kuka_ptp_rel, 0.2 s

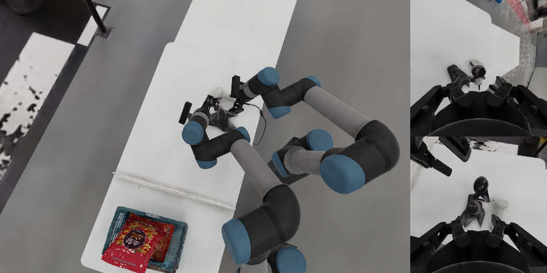R joints -223 -108 140 -135 -68 -53, 409 -324 165, 40 13 -91, 23 -97 -3, 66. L joints -227 -65 100 -162 -117 -50, 504 -251 209, 3 -69 -72, -11 -72 69, 85. Camera 346 234 1425, 10 -28 -96, -95 -32 0

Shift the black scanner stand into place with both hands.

R: PTP_REL {A1 0.28, A2 -0.22, A3 -0.31, A4 0.45, A5 -0.73, A6 0.22}
R: GRIP(66.1)
L: PTP_REL {A1 0.66, A2 -1.68, A3 0.54, A4 1.41, A5 -0.39, A6 0.60}
L: GRIP(85.0)
